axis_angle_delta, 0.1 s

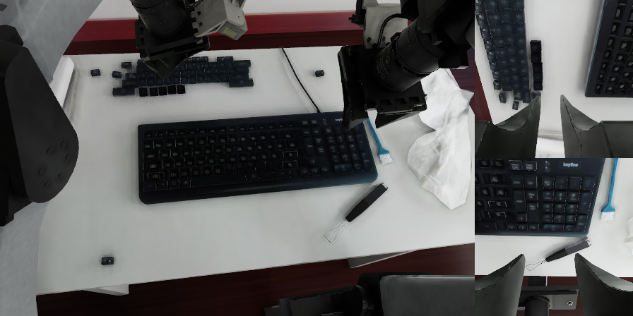R 269 -268 135, 24 0 -97, 0 -100 0, 52. L 422 19 106, 2 -27 -96, -100 -1 -2, 21. Camera 45 -1 558, 40 -14 -91, -16 -98 8

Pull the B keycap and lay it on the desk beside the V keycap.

right gripper: 5.2
left position: 0.1 0.0 0.2; rotation: 0.76 -0.55 0.35 0.3; gripper: 1.9
